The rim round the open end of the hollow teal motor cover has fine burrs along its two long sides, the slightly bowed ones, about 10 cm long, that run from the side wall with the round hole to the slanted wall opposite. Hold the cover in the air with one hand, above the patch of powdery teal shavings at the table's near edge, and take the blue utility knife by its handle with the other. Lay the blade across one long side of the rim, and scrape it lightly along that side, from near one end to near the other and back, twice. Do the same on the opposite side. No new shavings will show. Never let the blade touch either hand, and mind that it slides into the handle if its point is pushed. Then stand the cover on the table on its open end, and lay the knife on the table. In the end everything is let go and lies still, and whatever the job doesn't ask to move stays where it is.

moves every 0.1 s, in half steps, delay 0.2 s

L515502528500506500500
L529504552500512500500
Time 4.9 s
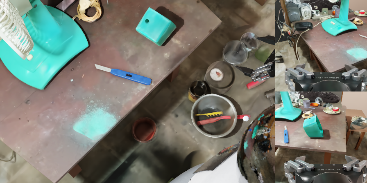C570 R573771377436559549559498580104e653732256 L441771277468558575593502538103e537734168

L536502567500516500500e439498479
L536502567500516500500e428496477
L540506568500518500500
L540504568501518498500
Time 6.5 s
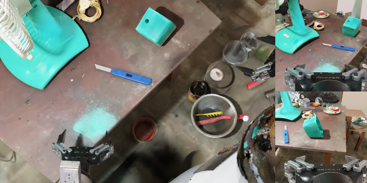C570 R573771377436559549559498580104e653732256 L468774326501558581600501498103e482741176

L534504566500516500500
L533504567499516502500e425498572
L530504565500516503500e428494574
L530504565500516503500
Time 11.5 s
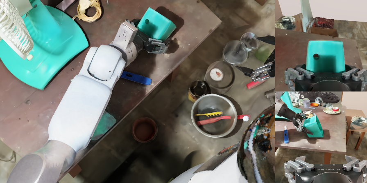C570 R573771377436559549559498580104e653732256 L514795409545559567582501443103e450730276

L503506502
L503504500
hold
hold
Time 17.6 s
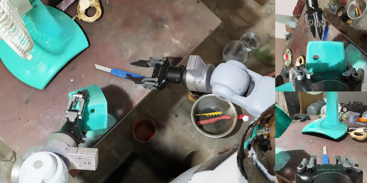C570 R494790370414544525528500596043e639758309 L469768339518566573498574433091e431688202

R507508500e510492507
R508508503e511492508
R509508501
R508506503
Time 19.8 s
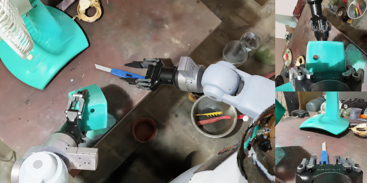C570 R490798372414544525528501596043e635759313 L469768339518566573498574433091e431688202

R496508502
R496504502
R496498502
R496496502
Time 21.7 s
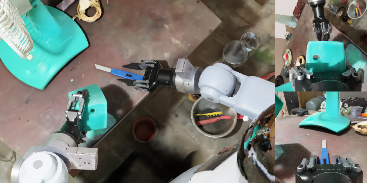C570 R488802373414544525528500596043e634760314 L469768339518566573498574433091e431688202

R502516497
R500500500500500500500
hold
hold
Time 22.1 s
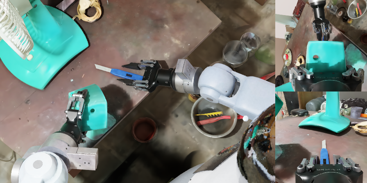C570 R488802373413543525528500596043e633760314 L469768339518566573498574433091e431688202

hold
R500502500500500500460
R500502500500500500460
R500502500500500500469
R500502500500500500480
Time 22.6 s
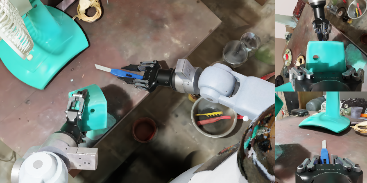C570 R488802373413543525528500596026e633760314 L469768339518566573498574433091e431688202

R500502500500500500480
R500502500500500500480
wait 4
R501462496503494500490
R500424493507490497490
R497420490516480499490
R493440485521470498490
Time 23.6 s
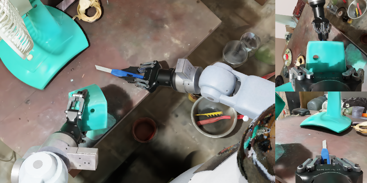C570 R489798372413545522524499597021e635758317 L469768339518566573498574433091e431688202

R500472483523466494490
R498472482522468496490
R499480480522468496490
R498482479523466494490
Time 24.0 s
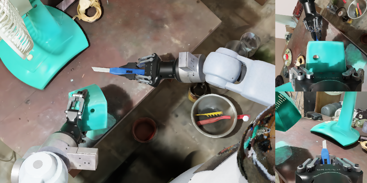C570 R488790369411544511505485599021e638753326 L469768339518566573498574433091e431688202

R498484482522468493490
R498484482522468493490
R498486482523466494490
R500486483522468496490
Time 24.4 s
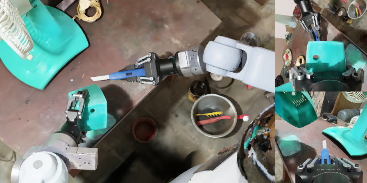C570 R488788364412548497481471594021e639748336 L469768339518566573498574433091e431688202

R500486483522468496490e486484534
R501488481522468493490
R499486484522468493490
R499486484522468496490
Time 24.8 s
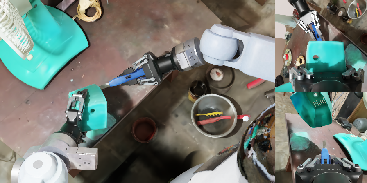C570 R488786360416553485459458581021e637744344 L469768339518566573498574433091e431688202

R497486483522468496490
R501490481522466493490
R498486482523466494490
R497486483522468496490
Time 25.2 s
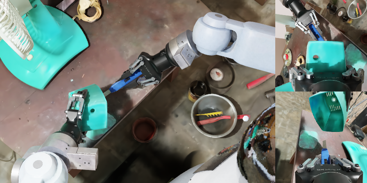C570 R488784355425560473437449559021e632741352 L469768339518566573498574433091e431688202

R495486479521468495490
R493486478521468495490
R491484479522466496490
R492484477522466496490
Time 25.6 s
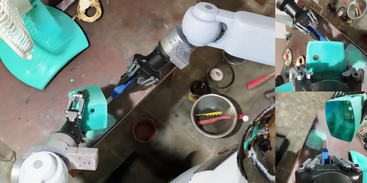C570 R488783352434567467426445538021e626738358 L469768339518566573498574433091e431688202

R484484481517476497490e452504515
R477484484511484498490e457508509
R476486486506488499490
R481488492506492499490
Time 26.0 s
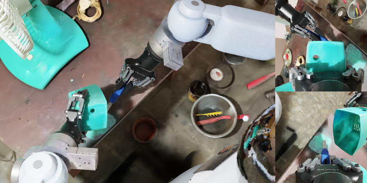C570 R486781348444574464418444513021e617738362 L469768339518566573498574433091e431688202

R486492492506494499490
R492494494
R491494496
R491494496
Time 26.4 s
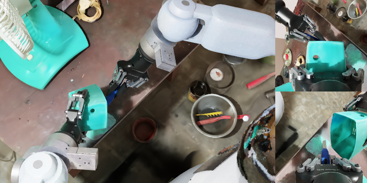C570 R483779347446576464417444508021e612738364 L469768339518566573498574433091e431688202

R487494494e490490510
R491494496e494488513
R493494500
R496496502
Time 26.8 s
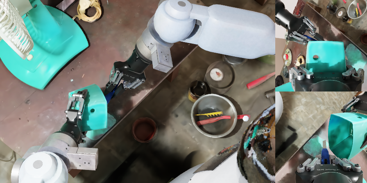C570 R481779346446576464417444508021e610738364 L469768339518566573498574433091e431688202

hold
R500496497
R498496499
R498496499
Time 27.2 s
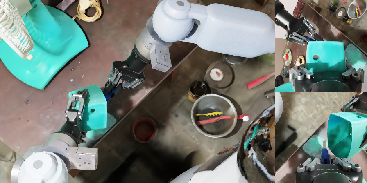C570 R481779346446576464417445508021e610737365 L469768339518566573498574433091e431688202

hold
R495496497
R493494495
R493494495
R494498498
R494498498
R494498498
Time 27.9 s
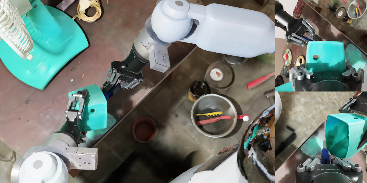C570 R480778346445576464417444508021e609737365 L469768339518566573498574433091e431688202

R496498499
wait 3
R501496496
R503496492
R507490483
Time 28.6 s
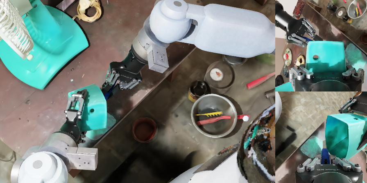C570 R479778345446576464417445508021e608737365 L469768339518566573498574433091e431688202

R511486474
R516480467
R517476465
R520470465
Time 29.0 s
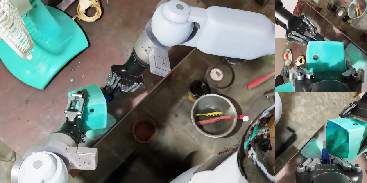C570 R481776341446576464417445508021e610737365 L469768339518566573498575433091e431688202

R520466465e519484508
R517464468e518482510
R517464473
R514466476
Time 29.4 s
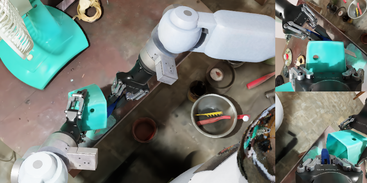C570 R484771335446576464417445508021e612736366 L469768339518566573498575433091e431688202

R513470482
R510478492
R507484497e510482510
R503490502e508482510
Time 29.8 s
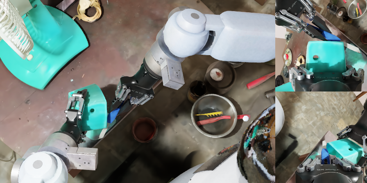C570 R487765330446576464417445508021e613734367 L469768339518566573498574433091e431688202

R499496504
hold
hold
hold
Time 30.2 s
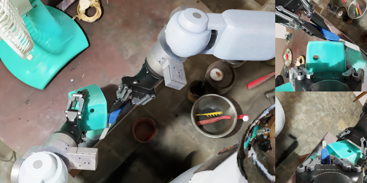C570 R487764330446576464417445507021e614732368 L469768339518566573498574433091e431688202

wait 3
R499502504
R498506506
R494516513
R490526518
R487534522
R485536521
R483536527
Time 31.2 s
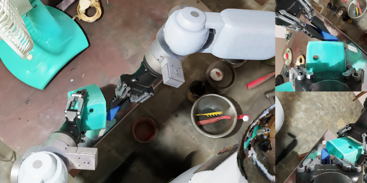C570 R486767333445576464417444507021e614732368 L468768339518566573498574433091e431688202

R483536532
R481532533
R481530533
R484522530
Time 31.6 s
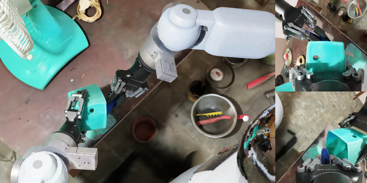C570 R483773338445576464417444508021e612733367 L469768339518566573498574433091e431688202

R486518527
R490512518
R494508513
R498502499
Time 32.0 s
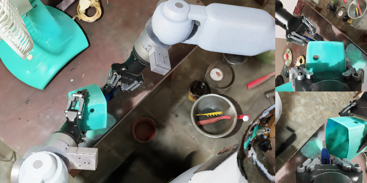C570 R479777345445576464417444508021e610734368 L469768339518566573498574433091e431688202

R501498491
R507492480
R512486469
R513480460
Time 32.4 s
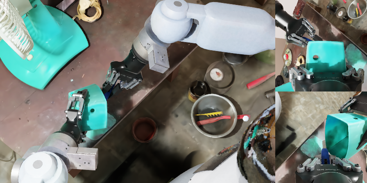C570 R480777345445576465417445508021e610734368 L469768339518566573498574433091e431688202

R516476457
R518470457
R518466457
R518464461
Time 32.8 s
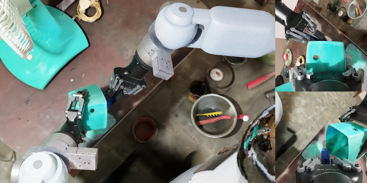C570 R482774339446576465417445508021e611733368 L469768339518566573498574433091e431688202

R518464464
R516466470
R513468475
R509478484
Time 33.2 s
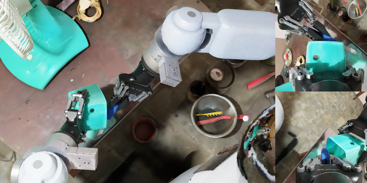C570 R485768333446576465417445508021e613732368 L469768339518566573498574433091e431688202

R507484490
R502494497
R499502502e504490505
R493514510e501492506
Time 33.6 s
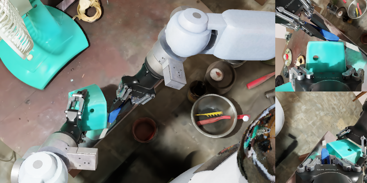C570 R487764330446576464417444508021e614731368 L469768339518566573498574433091e431688202

R490524515
R487532522
R486534524
R482536529
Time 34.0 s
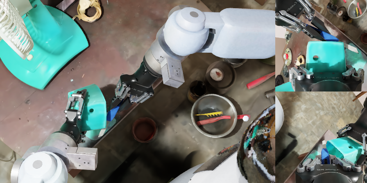C570 R486767332445576464417444507021e614731369 L469768339518566573498574433091e431688202

R481534531
R489522519
R490518518
R490516518
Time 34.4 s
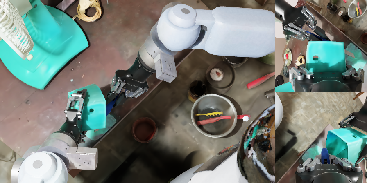C570 R483773338446576464417444508021e612732368 L469768339518566573498575433091e431688202

R489516519
R492510511
R494508508
R494506508
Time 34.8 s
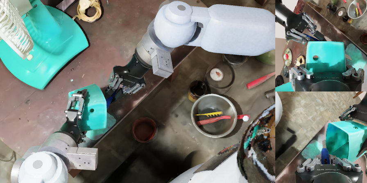C570 R481775342446576464417444508021e611732368 L469768339518566573498574433091e431688202

R493506510
R494506508
R495506507
R495504507
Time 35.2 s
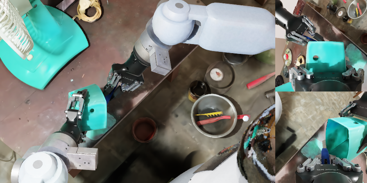C570 R480777344446576464417444508021e610732369 L469768339518566573498574433091e431688202

R494504505
R495504504
hold
hold
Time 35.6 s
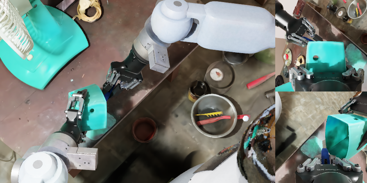C570 R479778345446576464417444508021e610732369 L469768339518566573498574433091e431688202

R498500496
R498500496
R501500496
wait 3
R524492514
R547484531
R544490538
R528476544 L496500502
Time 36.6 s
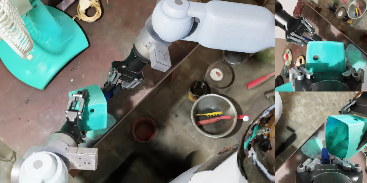C570 R481776347445575464418444507021e611732369 L469768338518566573498574433091e431688202

R516454553 L496500502
R490440564 L494500501
R467446550 L494500501
R469470520
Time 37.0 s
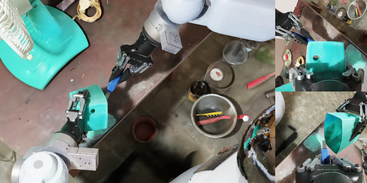C570 R485768355445575463418444507021e614727371 L469768338519566573498574433091e431688202

R485490511
R498504506
R499504504e503484510
R498504503e505480511
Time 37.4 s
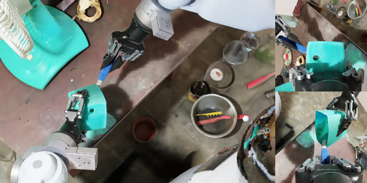C570 R480762358445576464418444507021e608725373 L469768339518566573498574433091e431688202

R501502506
R503502507
R503502507
R503502507
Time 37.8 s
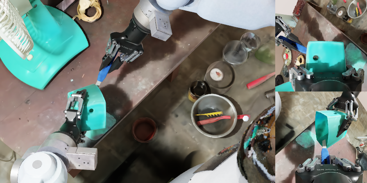C570 R480763358446576464417444507021e608723375 L468768339518566573498574433091e431688202

R503502507
R503502507
R501502506
hold
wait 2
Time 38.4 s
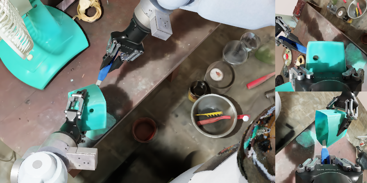C570 R480763359446576464417444508021e609723375 L469768339518566573498574433091e431688202

hold
R503496500500502500490
R506494499502506501490
R509486491
R509478484
R511470474
